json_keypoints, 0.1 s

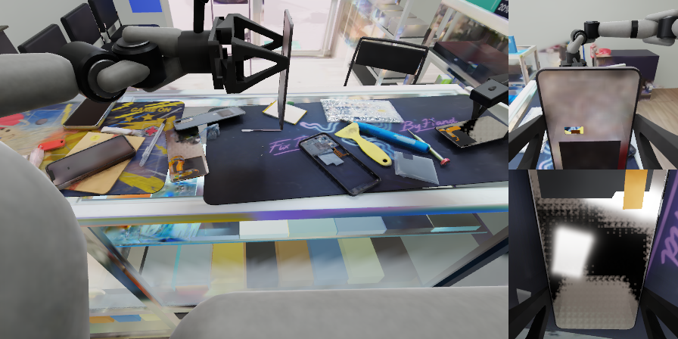R 499 -465 24, -1 0 -100, 96 28 -1, 72. L 436 21 209, -1 -100 1, -100 1 -1, 73. Base. Camera 65 62 356, 68 -1 -73, -2 -100 0
{"right": {"points": [500.1, -464.6, 144.5, 454.4, -477.6, 25.0, 542.8, -451.5, 23.9]}, "left": {"points": [436.6, 141.0, 207.5, 389.1, 21.4, 208.4, 482.2, 20.7, 208.9]}, "base": [0.0, 0.0, 0.000]}

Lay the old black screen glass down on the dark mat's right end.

{"right": {"points": [500.5, -464.5, 145.2, 458.0, -476.6, 25.5, 541.1, -452.0, 24.9]}, "left": {"points": [436.4, 140.6, 204.9, 393.6, 21.1, 205.1, 476.4, 20.2, 206.0]}}
